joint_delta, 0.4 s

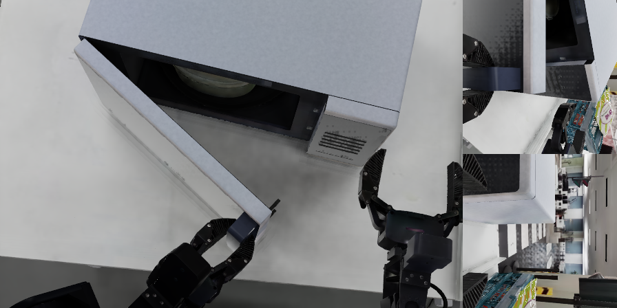R joints 28 -1 6 -106 0 -13 -11, 421 -223 204, 99 -10 -10, -10 -100 -1, 99. L joints 23 50 -34 -144 29 33 21, 267 39 203, 63 -52 -57, -63 -77 0, 26. Camera 141 35 1174, 25 2 -97, 9 -100 0

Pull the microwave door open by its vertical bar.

L639709588514516299436483
